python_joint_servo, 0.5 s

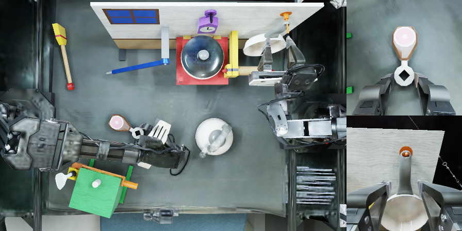R joints 4 -19 58 -83 89 129, 200 -272 250, 100 2 -9, 2 -100 3, 41. L joints -10 39 -8 7 90 13, -42 96 26, 23 47 -85, 90 -44 -1, 38. Camera 1 2 868, 2 -2 -100, 1 -100 2
right.servo_j([0.065, -0.325, 1.017, -1.451, 1.559, 2.245])
right.gripper.move(0.041)
left.servo_j([-0.182, 0.680, -0.147, 0.117, 1.574, 0.231])
left.gripper.move(0.038)

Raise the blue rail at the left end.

right.servo_j([0.212, -0.309, 0.828, -1.282, 1.575, 1.936])
right.gripper.move(0.042)
left.servo_j([-0.114, 0.390, 0.037, 0.072, 1.511, 0.295])
left.gripper.move(0.022)
